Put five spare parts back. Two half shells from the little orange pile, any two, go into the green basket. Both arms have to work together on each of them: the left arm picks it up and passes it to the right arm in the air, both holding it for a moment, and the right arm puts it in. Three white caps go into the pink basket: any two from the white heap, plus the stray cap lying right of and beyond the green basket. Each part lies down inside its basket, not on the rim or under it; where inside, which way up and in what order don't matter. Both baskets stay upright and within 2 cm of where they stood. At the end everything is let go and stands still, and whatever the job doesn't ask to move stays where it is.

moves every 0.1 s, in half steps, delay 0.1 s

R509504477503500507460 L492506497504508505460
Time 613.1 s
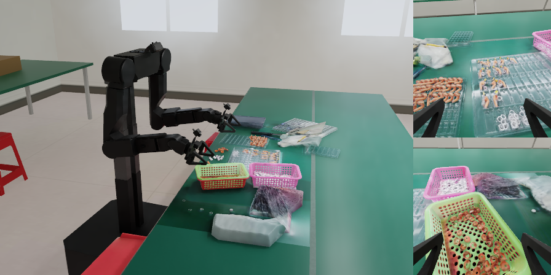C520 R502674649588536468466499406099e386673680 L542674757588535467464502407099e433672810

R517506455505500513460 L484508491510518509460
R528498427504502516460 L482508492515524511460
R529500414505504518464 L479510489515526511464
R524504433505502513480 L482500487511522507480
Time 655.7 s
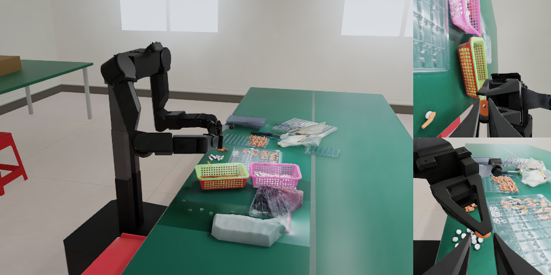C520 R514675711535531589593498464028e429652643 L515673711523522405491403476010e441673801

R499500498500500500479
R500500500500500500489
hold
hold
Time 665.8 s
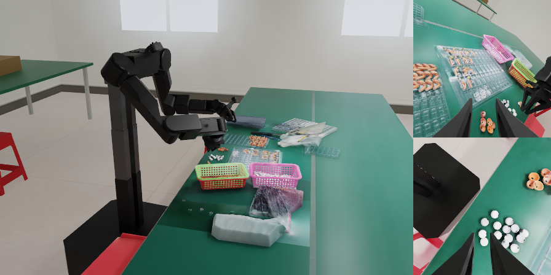C520 R503694725483585550595500532019e461635655 L538669777547525416435445447029e443656842

R503512501e516472492
R502514499e520466490
R500514483
R506514483
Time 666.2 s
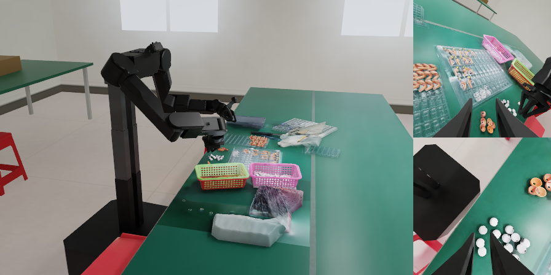C520 R503696728482584551594499534019e464632656 L538669777547525416435445447029e443656842

R501512485
R501508487e505484490
R500504489e505484490
R502500482
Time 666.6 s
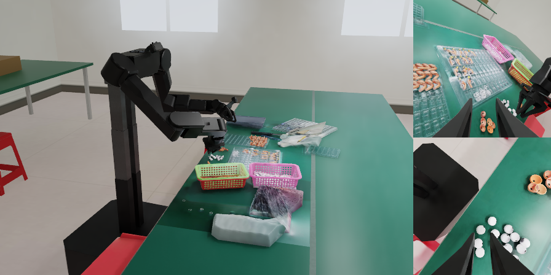C520 R503698728483584551594499533019e464631656 L538669777547525416435445447029e443656842

R506498483
R504500483
R504500483
R504498488
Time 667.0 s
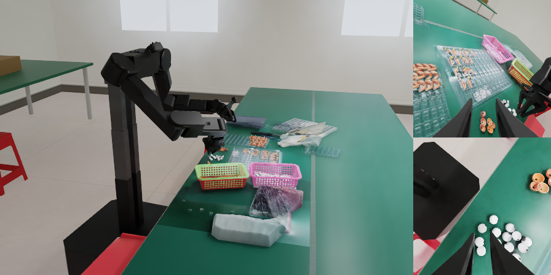C520 R503698727483585551594499533019e465630656 L538669777547525416435445447029e443656842

R503498497
hold
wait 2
R496510500
R493518498
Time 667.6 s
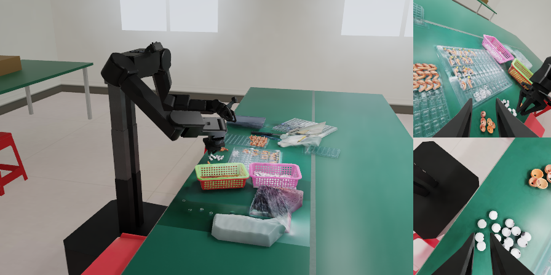C520 R504698726483584551595499533019e465630655 L538669777547525416435445447029e443656842

R490526495
R490522495
R490524495e503496501
R489526498e505496502
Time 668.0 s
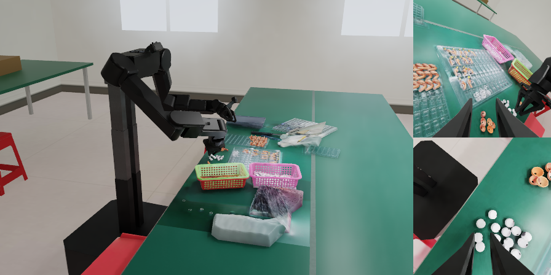C520 R504700726484584552595498532019e465630655 L538669777547525416435445447029e443656842

R489526493
R502516495
R502510495
R500506500
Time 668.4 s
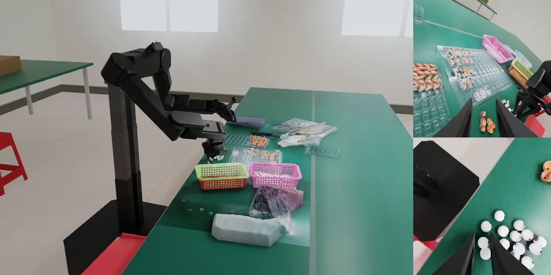C520 R502704726483584551595499532019e465630656 L538669777547525416435445447029e443656842

hold
hold
R500500504
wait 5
R501500504
R502500506
R502500506499498498488
R502500506502500499488
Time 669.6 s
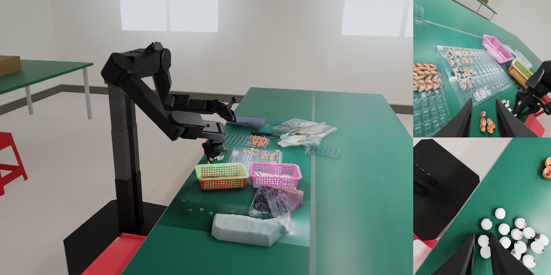C520 R502705725483585551595500532017e465630656 L538669777547525416435445447029e443656842

R500500506502500499493
R498502505
R498502505
R498500505
R502474499500510500500
R508446493500522500500
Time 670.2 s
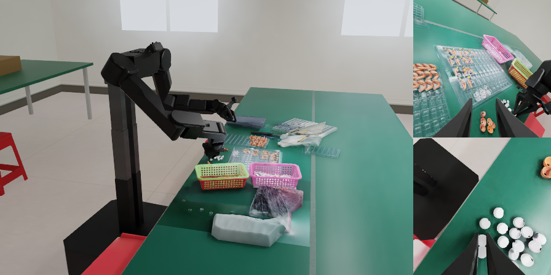C520 R503704725484585550595499531009e465629655 L538669777547525416435445447029e443656842

R521428477506532500500
R525434452504540500500
R535454440500542500500
R536466442501540497500
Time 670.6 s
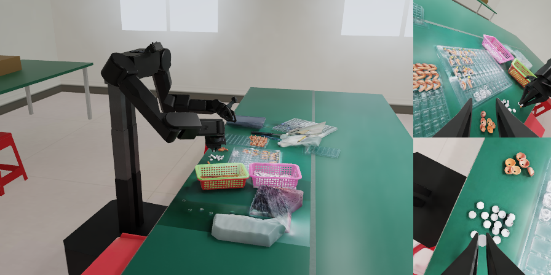C520 R509692722496585552600500508009e460630649 L538669777547525416435445447029e443656842

R542478441502540499500
R542486437502538499500
R526496451501526502500
R526496451501526502500
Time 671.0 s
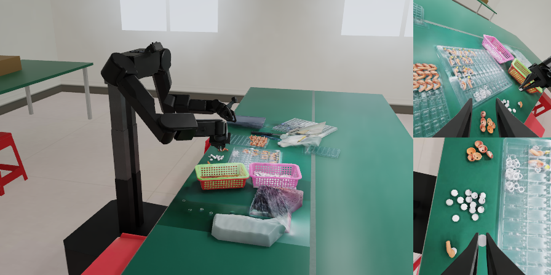C520 R517687713510585552599498484009e456629643 L538669777547525416435445447029e443656842

R538496443501536502500
R529498446501528502500
R529500440501528502500
R538500436501538502500
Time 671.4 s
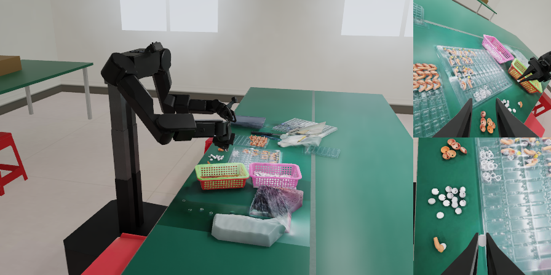C520 R524686707519585550594498467009e454629641 L538669777547525416435445447029e443656842

R529498446501528502500
R527500441501528502500
R538498436501536502500
R529496446501528502500
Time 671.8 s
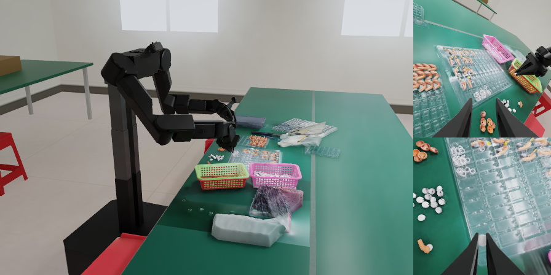C520 R531685699529585545586498448009e453630640 L538669777547525416435445447029e443656842

R527498443501528502500
R539496434501536502500
R528496444501528502500
R529496448501528502500
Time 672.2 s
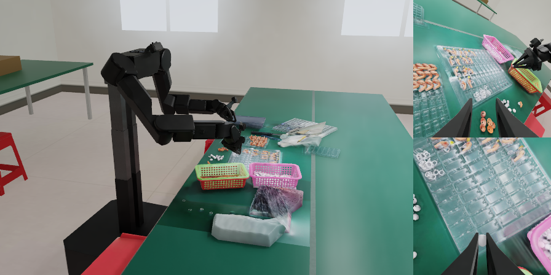C520 R538684691537585538574498433009e452630639 L538669777547525416435445447029e443656842

R542490441503536501500
R532492454503526501500
R533492457502526499500e503506507
R548484456502534499500e510506515
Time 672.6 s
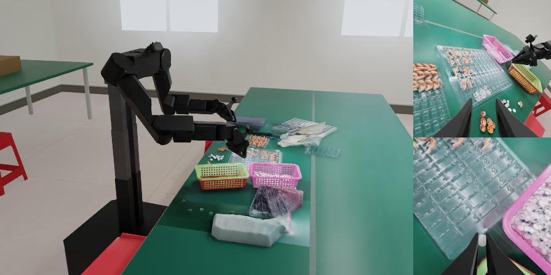C520 R544684681542586530559499419009e452630639 L538669777547525416435445447029e443656842

R535488469504526499500
R532494466502524499500
R543488449500534500500
R536488461500526500500
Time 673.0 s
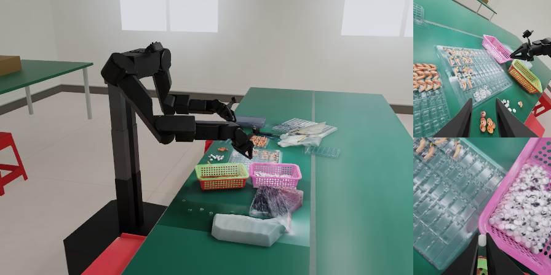C520 R551683673547586521542499409009e454631642 L538669777547525416435445447029e443656842

R542482463501524497500
R546486453502534499500
R534490461500526500500
R535492463500526500500
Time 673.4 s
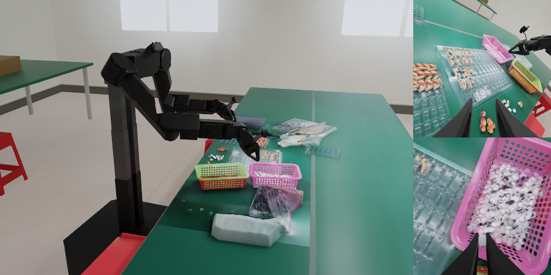C520 R558682665550586511523499403009e459629645 L538669777547525416435445447029e443656842

R541504455502534499500
R537524462502534499500
R522536474500526500500
R506544483501520504500
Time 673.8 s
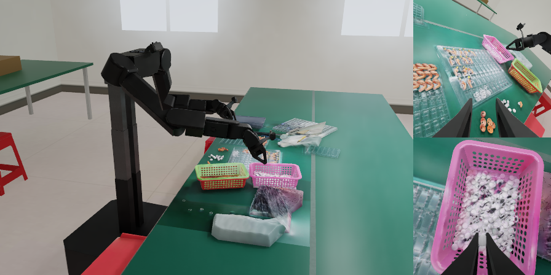C520 R566684659553585501504498400009e464626650 L538669777547525416435445447029e443656842

R503538484501518504500
R503524486503512501500
R505512492502508499500
R506508493502506499500
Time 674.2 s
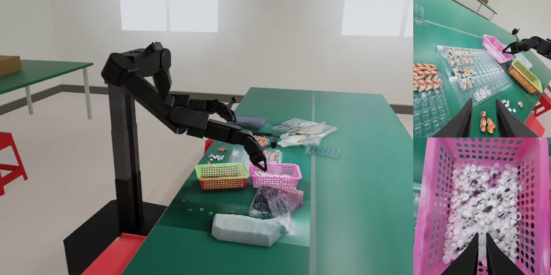C520 R566692657551586496494499400009e467626655 L538669777547525416435445447029e443656842

R504510499502506499500
R504510499
R504510499502504499500
R503512497502506499500
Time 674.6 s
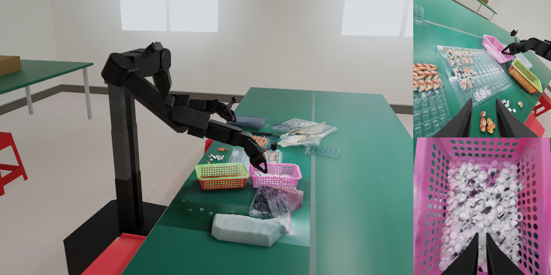C520 R566694657551586494491499400009e469625658 L538669777547525416435445447029e443656842

R504506499
hold
R504494499
R506492498
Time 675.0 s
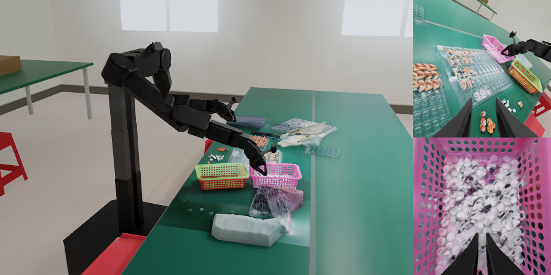C520 R566696657550586493489499401009e470625659 L538669777547525416435445447029e443656842

R506492498
R504494499
hold
hold
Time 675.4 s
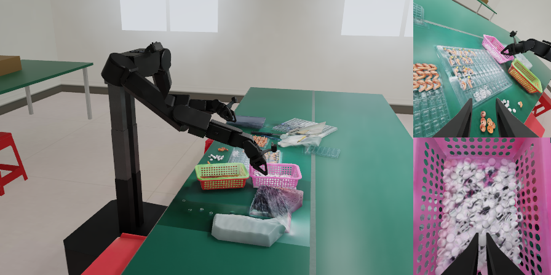C520 R567695656551586494489499401009e470625659 L538669777547525416435445447029e443656842

hold
R500502500500500500515
R500502500500500500515
R499500503500500500511
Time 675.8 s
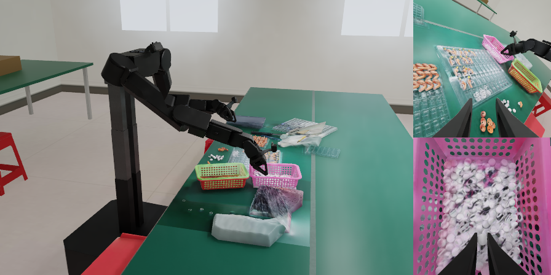C520 R567695656551586494489499401016e470625659 L538669777547525416435445447029e443656842

hold
hold
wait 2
R496470501500496500500
R494444502500492500500
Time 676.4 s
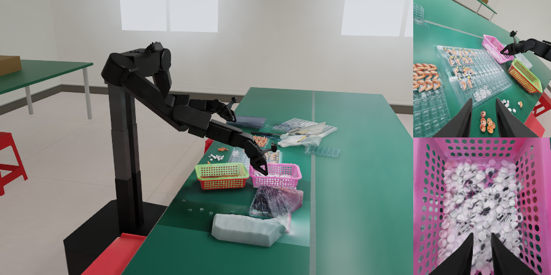C520 R567695657550586494489499401022e469625658 L538669777547525416435445447029e443656842

R480424516500484494500
R459426522498482494500
R449460547498480494500
R450486560498482494500
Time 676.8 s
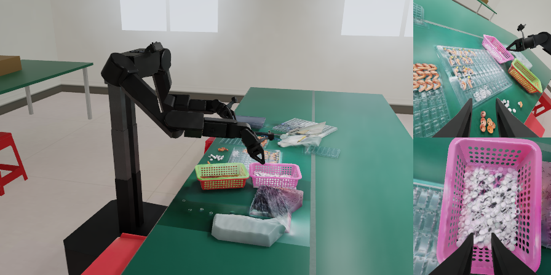C520 R562682662551586499498500400022e461630650 L538669777547525416435445447029e443656842

R453500556499486498500
R448510548497486499500
R445512542497488499500
R447514541498488501500
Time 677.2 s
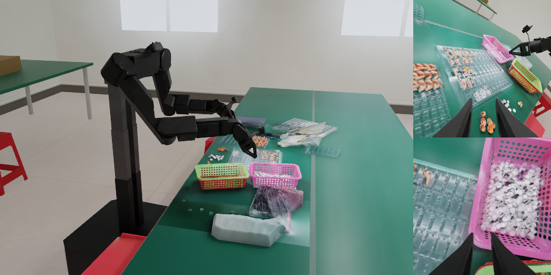C520 R554680674553584504507501400022e454637648 L538669777547525416435445447029e443656842

R447514546498488501500
R447512546496488500500e462534502
R447512541496488500500e462534502
R445516547500488500500
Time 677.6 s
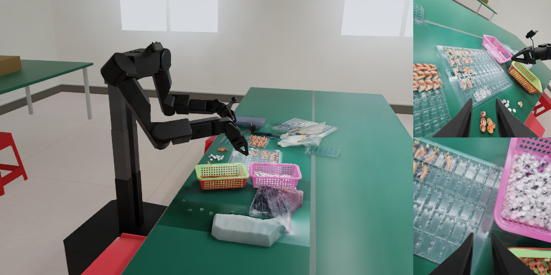C520 R545682684553584507515499401022e448642648 L538669777547525416435445447029e443656842

R447510546500488500500
R449508541498488501500
R446514544498488501500
R442516545498488501500
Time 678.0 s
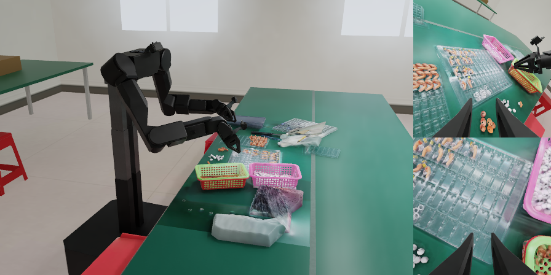C520 R537682695553584513523500403022e443648650 L538669777547525416435445447029e443656842

R444518543496488501500
R444516545496488501500
R445514547498488501500
R445514547498488501500
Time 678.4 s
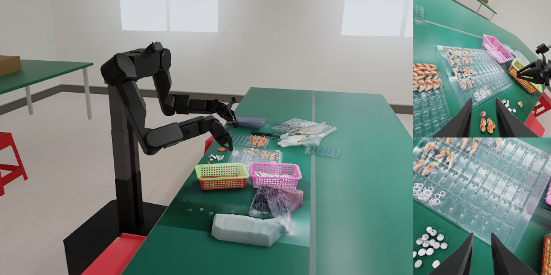C520 R528684704553583516530500405022e439651651 L538669777547525416435445447029e443656842

R443518547498488501500
R443516552498488501500
R446514550498488501500
R446514555498486501500
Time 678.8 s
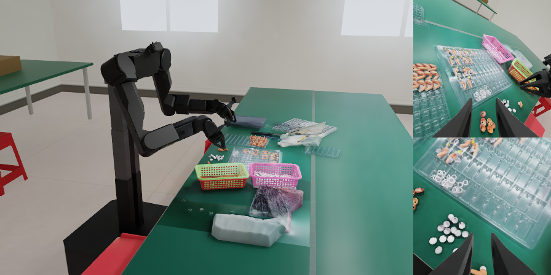C520 R519685714552583519537499407022e436655653 L538669777547525416435445447029e443656842

R445514557498486501500e474526523
R445514559501486502500e475526524
R454526558505488502500
R467530543502490499500
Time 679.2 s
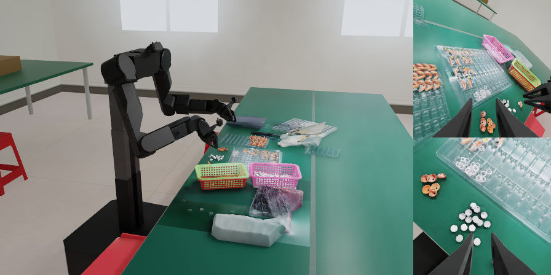C520 R510688723551583522543498410022e432659656 L538669777547525416435445447029e443656842

R471536530498494501500
R472536528499494503500
R480528525500494504500
R488528513
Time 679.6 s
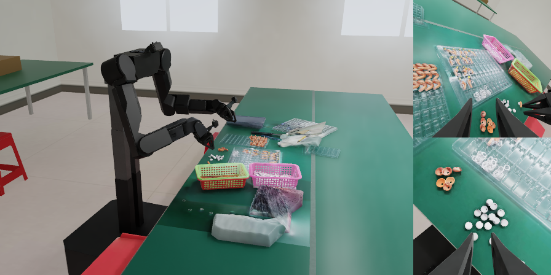C520 R506692728551582525547498412022e429661658 L538669777547525416435445447029e443656842

R493528509
R490530508
R488532509
R488530509
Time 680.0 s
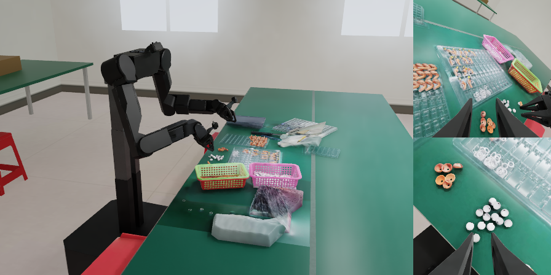C520 R506695728550583525547498412022e429661659 L538669777547525416435445447029e443656842

R490530508
R492526507
R490520508
R489514506
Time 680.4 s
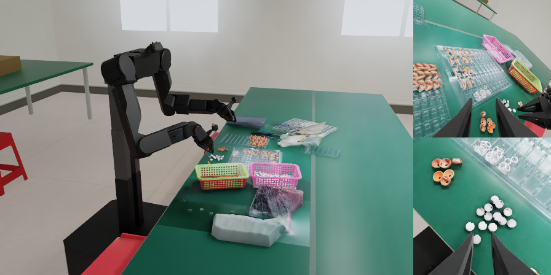C520 R506697729550583525547498412022e428661660 L538669777547525416435445447029e443656842

R492512507
R492512507
R492512507
R491510505
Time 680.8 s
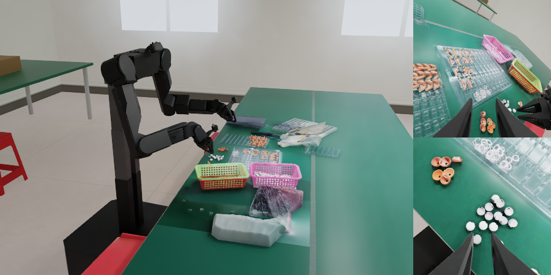C520 R505698729550583525548498412022e428661660 L538669777547525416435445447029e443656842

R496506501
hold
hold
hold
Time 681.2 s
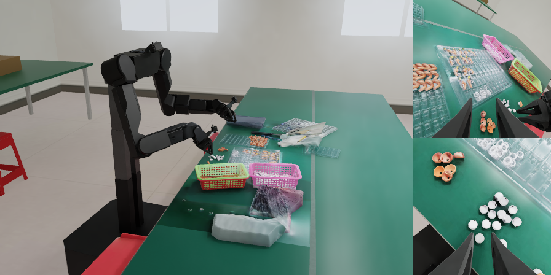C520 R504699729549584525548498412022e428662660 L538669777547525416435445447029e443656842

hold
R497506503
R496512506
R492516507
R492514507
R495514504
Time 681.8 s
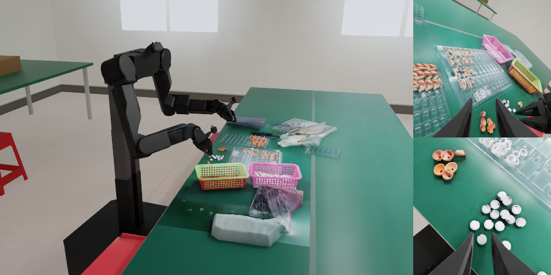C520 R504701730549584525548498412022e428662661 L538669777547525416435445447029e443656842

R500514500
R499518498
R497514499
R496508501
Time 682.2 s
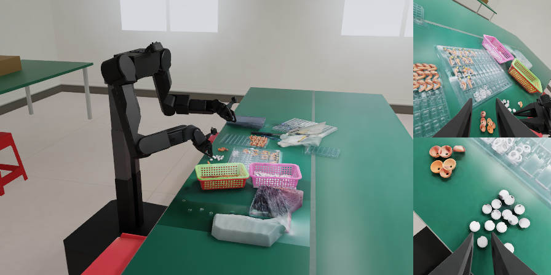C520 R504703730549583525548498412022e427663661 L538669777547525416435445447029e443656842

R496502501
hold
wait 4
R500500500501500497485
R500500500502500499485
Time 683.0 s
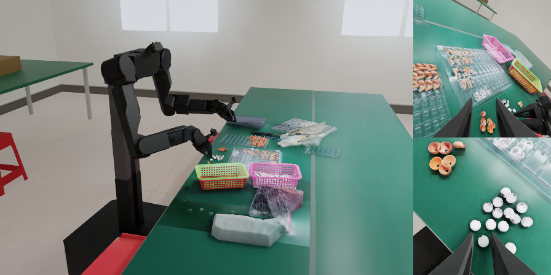C520 R504704730549583525548498412019e427663661 L538669777547525416435445447029e443656842

R497502499500500500492
hold
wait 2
R507474489498504501500
R513446484498508501500
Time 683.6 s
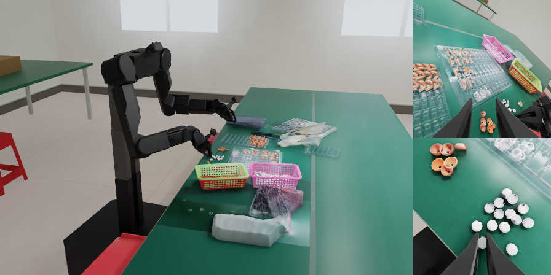C520 R503704731549584525548498412009e427663661 L538669777547525416435445447029e443656842

R535422469501512497500
R559406452502516493500
R573422440502516493500
R569448444502514495500
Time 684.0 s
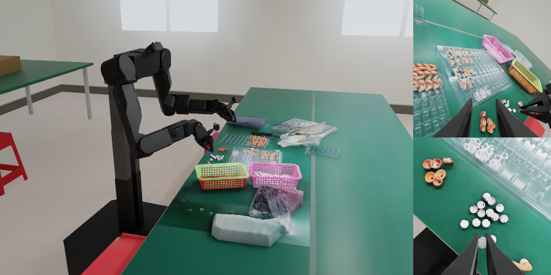C520 R508693725549585521541499409009e430661660 L538669777547525416435445447029e443656842

R554472445501514497500
R555484441500514500500
R558490433498514501500
R559488430497514499500
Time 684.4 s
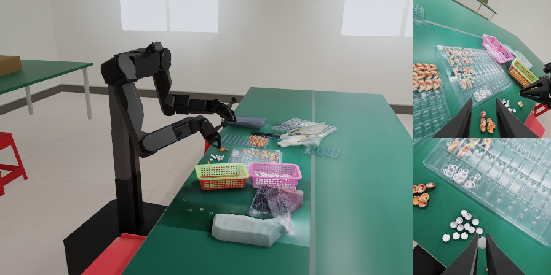C520 R517688717551584519534500406009e434658657 L538669777547525416435445447029e443656842

R559488430497514499500
R558492429498514501500
R556492427496516501500e520484490
R558488427497516499500e521484492
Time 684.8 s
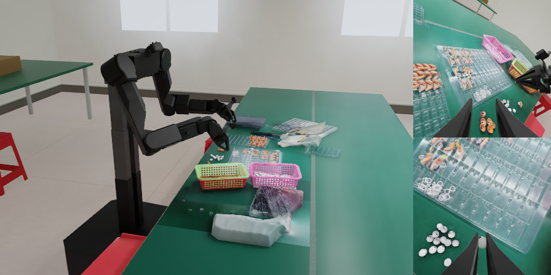C520 R527686707552584515528500404009e439654655 L538669777547525416435445447029e443656842

R558488433500516500500
R556486440500514500500
R562480442499514498500
R561482447500512500500
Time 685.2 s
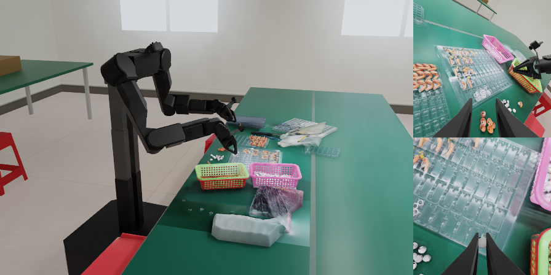C520 R536685695552585508519498402009e442651653 L538669777547525416435445447029e443656842

R558484450502512499500
R559482448502514499500
R559484446502514499500
R556484451502512499500
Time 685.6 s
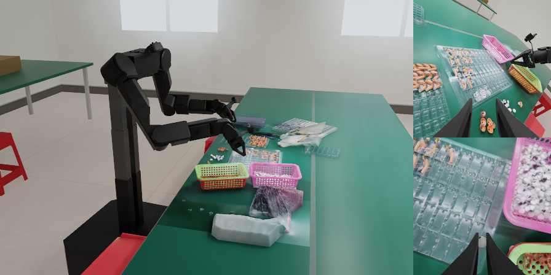C520 R545684685552585504511498401009e448646652 L538669777547525416435445447029e443656842

R555484449500512500500
R557486446501514502500
R556484451503514501500
R557488448502514499500
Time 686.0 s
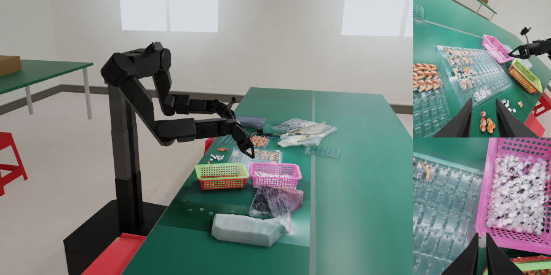C520 R555682675552586500504498400009e455640653 L538669777547525416435445447029e443656842

R557496448502514499500
R550500451503514501500
R535520463501512504500
R526534477503510501500
